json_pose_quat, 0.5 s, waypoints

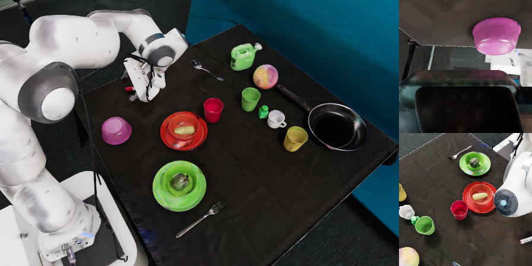R 382 253 155, -77 19 -61, -16 -98 -11, 79. Camera 230 -435 860, 31 44 -84, 82 -57 0
{"arm": {"position": [0.382, 0.253, 0.155], "rotation": [0.086, -0.896, 0.046, 0.433], "gripper": 0.079}}

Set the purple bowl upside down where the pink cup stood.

{"arm": {"position": [0.379, 0.244, 0.159], "rotation": [0.066, -0.898, 0.048, 0.433], "gripper": 0.080}}
